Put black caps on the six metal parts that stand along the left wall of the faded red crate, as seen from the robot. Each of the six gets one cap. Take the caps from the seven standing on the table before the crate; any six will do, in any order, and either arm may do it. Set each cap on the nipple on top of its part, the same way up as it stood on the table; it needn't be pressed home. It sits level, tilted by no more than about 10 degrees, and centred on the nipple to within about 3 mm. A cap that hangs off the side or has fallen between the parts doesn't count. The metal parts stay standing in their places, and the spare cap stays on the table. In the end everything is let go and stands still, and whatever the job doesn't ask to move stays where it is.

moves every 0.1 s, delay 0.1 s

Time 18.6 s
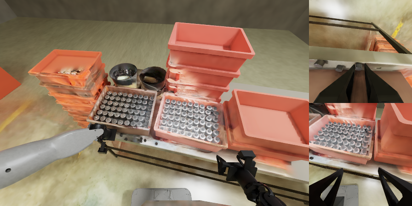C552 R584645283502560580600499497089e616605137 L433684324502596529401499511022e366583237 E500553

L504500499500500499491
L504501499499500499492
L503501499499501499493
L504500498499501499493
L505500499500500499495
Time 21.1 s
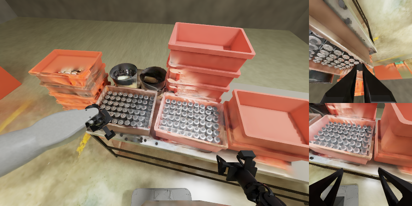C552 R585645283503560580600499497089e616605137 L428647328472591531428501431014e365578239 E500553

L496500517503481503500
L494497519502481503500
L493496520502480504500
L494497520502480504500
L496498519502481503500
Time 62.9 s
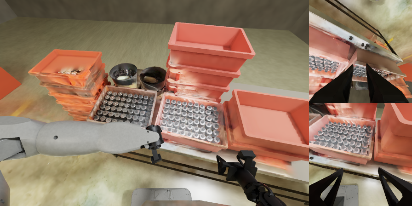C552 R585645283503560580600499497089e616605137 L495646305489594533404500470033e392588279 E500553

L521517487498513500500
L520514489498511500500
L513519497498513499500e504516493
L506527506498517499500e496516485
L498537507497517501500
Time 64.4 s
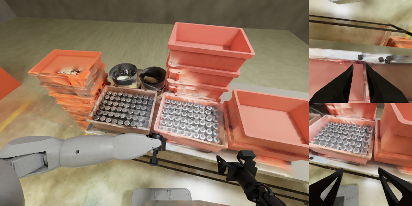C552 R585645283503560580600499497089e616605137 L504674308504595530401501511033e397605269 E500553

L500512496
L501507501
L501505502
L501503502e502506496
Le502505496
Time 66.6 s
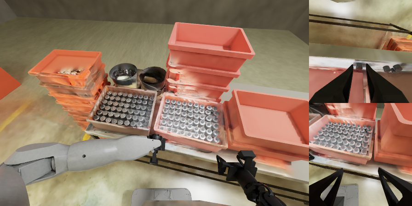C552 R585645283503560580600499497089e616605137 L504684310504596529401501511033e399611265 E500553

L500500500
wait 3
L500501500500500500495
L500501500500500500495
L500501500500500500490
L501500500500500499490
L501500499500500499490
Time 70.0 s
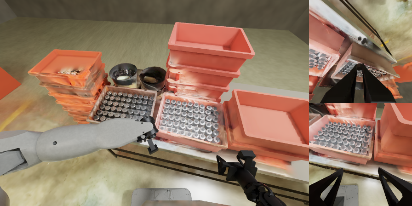C552 R585645283503560580600499497089e616605137 L484647316482593533411500454014e390595271 E500553

L478497524502490501500
L473499526501487501500e493483504
L480499519501491501500e494481507
L480494523502492501500
L478493527502489501500
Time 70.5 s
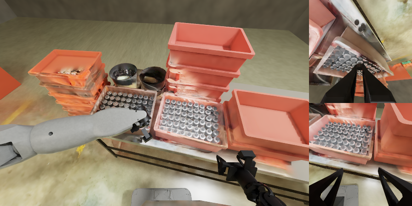C552 R585645283503560580600499497089e616605137 L474647327476592532420499441014e386588272 E500553

L474497528501487501500
L482499518501492501500e497486506
L482497518501492502500e497484507
L477493526502490502500
L474492533503488501500
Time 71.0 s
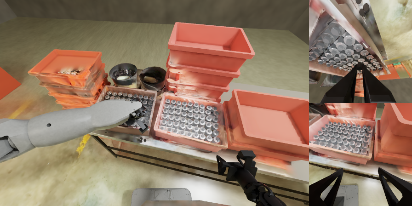C552 R585645283503560580600499497089e616605137 L465648337470591529430499429014e385584274 E500553

L482496519501492501500
L483498516500491501500e500487507
L479498522500489501500e501485509
L475492532502488501500
L483490526503492501500
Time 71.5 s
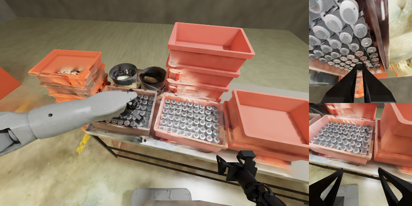C552 R585645283503560580600499497089e616605137 L455648347463590524443498418014e385580276 E500553

L484496518501492501500
L481500520500490501500e504490509
L477499526501488501500e506489512
L483492522502492502500
L485490523502492501500
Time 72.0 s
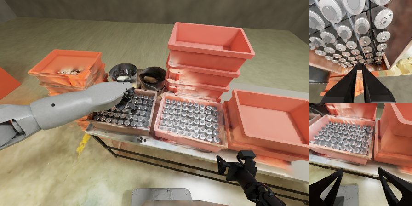C552 R585645283503560580600499497089e616605137 L445649356458589518456498410014e387577279 E500553

L481495524501490501500
L478498527500488501500
L484498517500492501500
L485499517501492501500e507493510
L481502521501490502500e510494512
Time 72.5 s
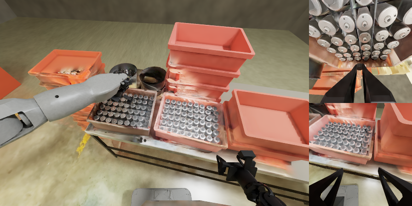C552 R585645284503560580600499497089e616605137 L434648369453587513472499404014e390576283 E500553

L477501528501488502500
L481508521502493504500
L488516510502498505500
L492519503501500505500
L495519500499499504500
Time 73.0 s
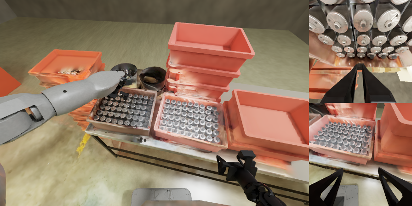C552 R585645284503560580600499497089e616605137 L425652377446584510483501402014e394577286 E500553

L496511502500499503500
L494505503
L493501503
L491500502
L491500501
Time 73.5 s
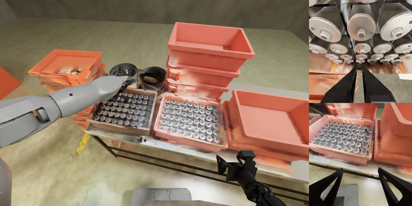C552 R585645284503560580600499497089e616605137 L423658377443582510482500402014e396579287 E500553

L491501501
L492501501
L493501501
L496500500
L498499500
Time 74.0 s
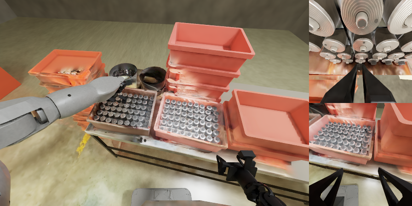C552 R585645284503560580600499497089e616605137 L419659378443582510482500402014e395579286 E500553

L500498500
L500498500
L500498500
L500498500
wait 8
L499500500
L497502500
L494503500
L494503500
L493504500
L494505500e499507496
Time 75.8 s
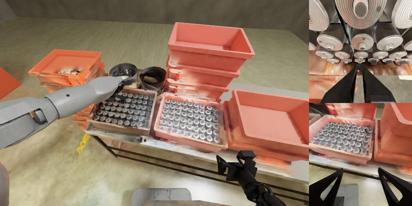C552 R585645284503560580600499497089e616605137 L417660378443582510483500401014e394580285 E500553

L495504500e499507496
L496504498
L498504498
hold
hold
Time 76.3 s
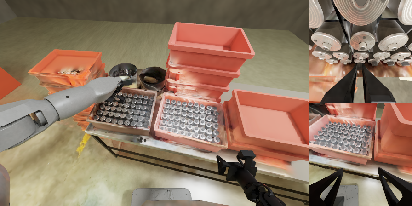C552 R585645284503560580600499497089e616605137 L416660378444582510483500401014e394581284 E500553

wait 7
L497501500
L494502501
L493503501
L493503501
L493504501
L493504501
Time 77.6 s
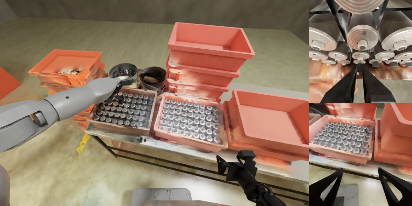C552 R585645284503560580600499497089e616605137 L414662378443582510483500401014e394582284 E500553

L495502500
L497501499
hold
hold
hold
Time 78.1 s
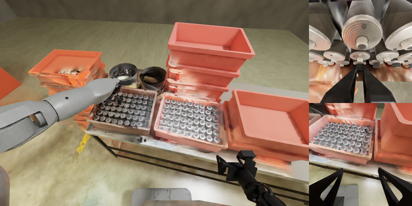C552 R585645284503560580600499497089e616605137 L412663379443582510483500401014e394582284 E500553

L500500500500500499514
L500500500500500500508
hold
hold
hold
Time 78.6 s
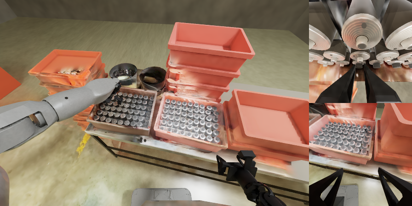C552 R585645284503560580600499497089e616605137 L412663379443582510483500401022e393582283 E500553

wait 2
L501489500
L503478500
L514465498500500495500
L528457498500500491500
L531466490499505492500
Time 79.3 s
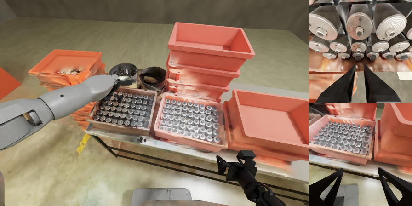C552 R585645284503560580600499497089e616605137 L415655377446584508484499401022e391579283 E500553

L527478483499510495500
L520491481499509497500
L514499476499511498512
L516500472499516498512
L510501478499512499507e486493487
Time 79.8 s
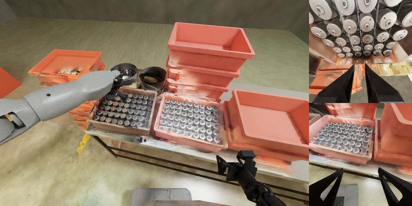C552 R585645283503560580600499497089e616605137 L428645370456588516467501406029e386575279 E500553

L511502478499512499500e488494488
L517498476500516499500
L513496481500512499500
L512499479499511499500
L516500476499515499500
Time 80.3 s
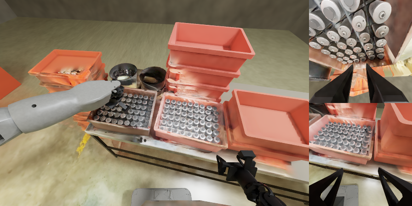C552 R585645283503560580600499497089e616605137 L435646358462589524446500416033e379573272 E500553

L512499479499512499500
L513501477499512499500e491505485
L516501475499516499500e490506482
L512503477499512499500
L513505474498512499500
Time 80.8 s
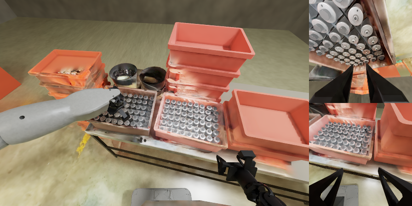C552 R585645283503560580600499497089e616605137 L443645348471590532427500431033e375573266 E500553

L517501474499516499500
L512499480499511499500
L513499478499512499500
L517500474499516499500e494505486
L511500479499512500500e495506487
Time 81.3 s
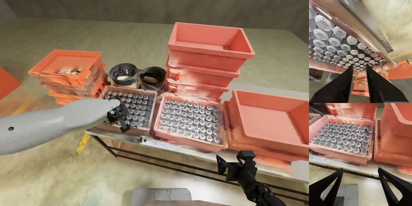C552 R585645283503560580600499497089e616605137 L450646337480591536413500450033e372573261 E500553

L513504475497512500500
L518503472497516500500
L513500480499511499500
L514499478499512499500
L517500474499516500500
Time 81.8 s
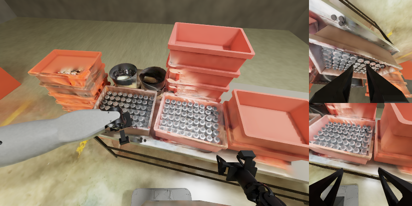C552 R585645283503560580600499497089e616605137 L458646325489592536404500471033e370574256 E500553

L512501480499511500500e497506490
L515500477498512499500e498507490
L518502470498516500500
L512504476498512500500
L516504479498512499500
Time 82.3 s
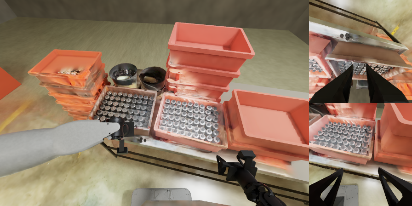C552 R585645283503560580600499497089e616605137 L465646314498593536400500495033e368575252 E500553

L520508477498516500500
L514507482499512500500
L512513488498513499500e502511495
L511518495498517500500e503513495
L508527496497519501500
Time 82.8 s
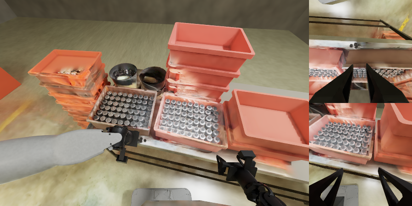C552 R585645283503560580600499497089e616605137 L472650307507594534402500520033e369577251 E500553

L506530499496519501500
L504525506498519501500
L503523509499519502500
L504526508499511502500
L505526508499503501500e509517504
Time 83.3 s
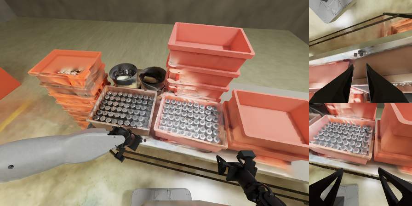C552 R585645283503560580600499497089e616605137 L475663308515596525414500551033e371581252 E500553

L507523506e509517502
L505522500
L503516498
L502510503
L503509504
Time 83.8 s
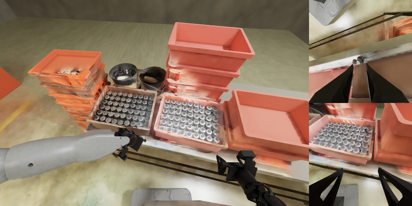C552 R585645283503560580600499497089e616605137 L476673310515596524415500552033e374587254 E500553

L503509503
L503508501
L503508500
L503508501
L503508501
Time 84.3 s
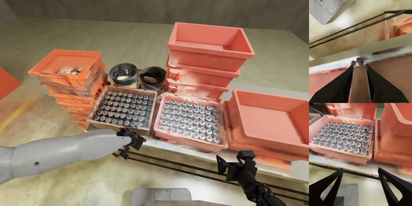C552 R585645283503560580600499497089e616605137 L477677312515596525415500552033e376589255 E500553

L502504500
hold
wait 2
L503502502
L504504504
L504504504
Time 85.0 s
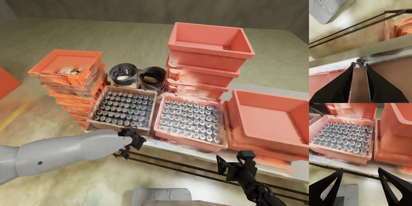C552 R585645283503560580600499497089e616605137 L478678312515596525415500552033e376590256 E500553

L504504503
L503504503
L502506502
L502508500
L501507499
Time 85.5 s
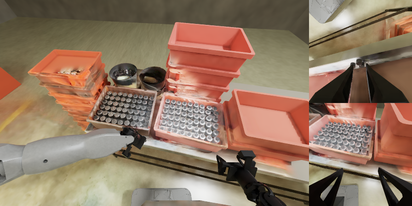C552 R585645283503560580600499497089e616605137 L479681314515596525415500552033e378591257 E500553

L501506499
L501506500e501506495
L501506500e501506495
L500507497
L500506497
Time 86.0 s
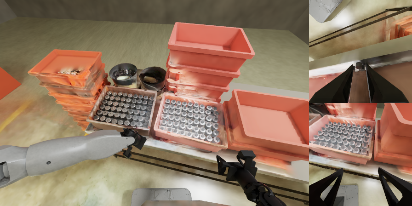C552 R585645283503560580600499497089e616605137 L479683314515596525415500552033e379594256 E500553

L500504500
L500500500
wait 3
L500500500500500500495
L500500500500500500495
L500500500500500500490
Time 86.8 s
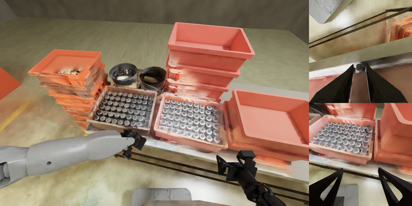C552 R585645283503560580600499497089e616605137 L479684314515596525415500552031e379594256 E500553

L501500499500500500490
L500501500500500500490
L501500500500500500491
L501500499500500499492
L501500499500500499493
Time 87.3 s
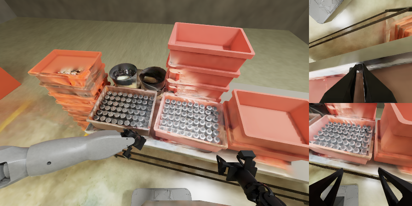C552 R585645283503560580600499497089e616605137 L479684314515596525415499552015e379594256 E500553

L501500499500500500495
L500500500500500500495
L498490497500500500505
L497481494
L493466492
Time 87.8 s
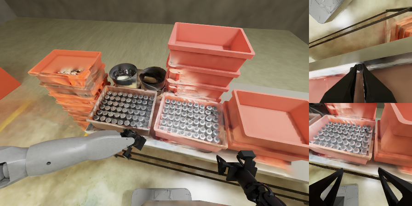C552 R585645283503560580600499497089e616605137 L479683313516596524415501552015e378593256 E500553

L490454493
L490452494502495500500
L489457494502491500500
L492466492502487500500
L494472493502483500500
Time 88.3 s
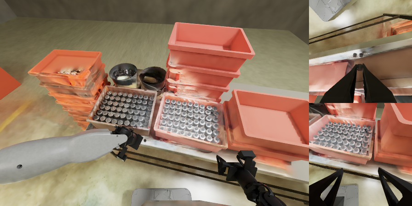C552 R585645283503560580600499497089e616605137 L476663308513595527410500544015e372585251 E500553

L494473495502482499500
L495473496502482499500
L489475504502482500500
L486477512503482500500
L483483523503482500500
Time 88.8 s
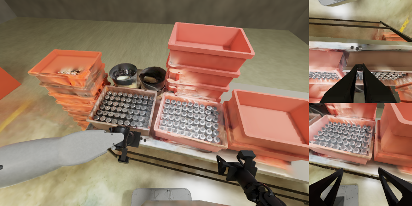C552 R585645283503560580600499497089e616605137 L473650307505594533401501513015e370583250 E500553

L481490531503482500500
L487496523502489501500
L487498523501489501500
L485499528501485501500
L490498523502489501500
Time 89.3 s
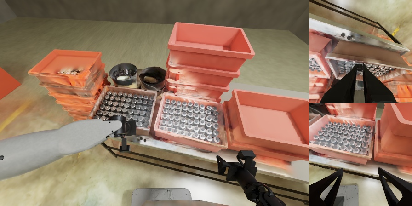C552 R585645283503560580600499497089e616605137 L465647318496593535401501487015e371582252 E500553

L488498526502488501500
L484498530502484501500
L490497522502489500500e506507506
L489497525502489501500e507508507
L485502525501485501500
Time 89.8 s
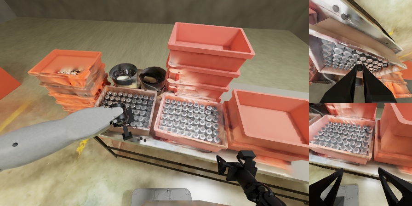C552 R585645283503560580600499497089e616605137 L459646332487592537406501465015e374585256 E500553

L491503519500489501500
L490499523501489501500
L485498528502485501500
L490496523502489500500
L489497524501488501500
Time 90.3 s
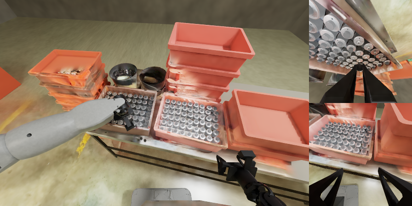C552 R585645283503560580600499497089e616605137 L453647343478591535416500445015e378588261 E500553

L485498528501484502500
L492499523501489501500
L491497524502489501500
L485497528501485501500e511495518
L489497523501489501500e508492517
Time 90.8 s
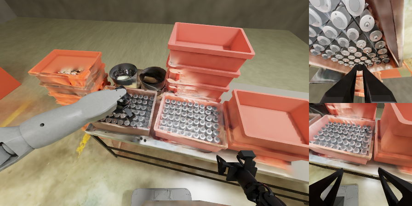C552 R585645283503560580600499497089e616605137 L447648354469590530431500428015e383589267 E500553

L489492527502489501500
L486493530502485501500
L490498523501488501500
L491498522501489501500
L487497527501485502500e516492522
